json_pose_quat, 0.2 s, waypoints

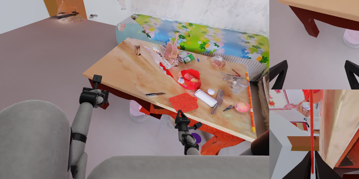R 545 -227 24, 100 -5 6, 6 1 -100, 6. L 587 276 134, 72 12 -69, -3 -98 -20, 89. Base. Camera 64 60 715, 70 0 -72, 0 -100 1
{"right": {"position": [0.545, -0.227, 0.024], "rotation": [0.504, -0.471, 0.500, -0.524], "gripper": 0.006}, "left": {"position": [0.587, 0.276, 0.134], "rotation": [0.088, -0.916, 0.054, -0.387], "gripper": 0.089}, "base": [0.000, 0.000, 0.000]}

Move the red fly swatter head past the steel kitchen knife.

{"right": {"position": [0.549, -0.219, 0.012], "rotation": [0.499, -0.477, 0.508, -0.516], "gripper": 0.000}}
